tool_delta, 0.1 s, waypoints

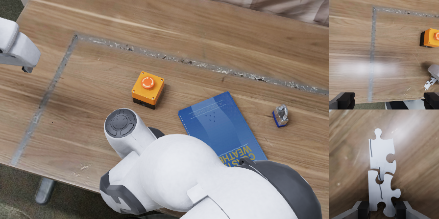R -60 1017 351, 11 99 7, -54 0 84, 26. L -352 759 484, 19 98 2, 95 -18 -24, 78. Camera 1038, 0 90 44, 100 0 0

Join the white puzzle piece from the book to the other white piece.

R500501502500500500494 L500500500
